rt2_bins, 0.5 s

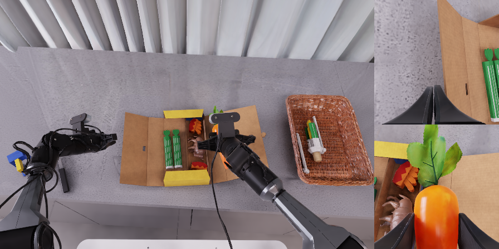R 363 -109 137, 66 10 -74, 14 -99 -1, 37. L 367 240 81, 45 -47 -76, -1 -86 52, 0. Camera -3 -10 854, 49 0 -87, 1 -100 0

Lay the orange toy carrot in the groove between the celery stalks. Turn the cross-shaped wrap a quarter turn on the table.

0 135 175 120 130 133 130 255 128 128 128 128 128 128 255
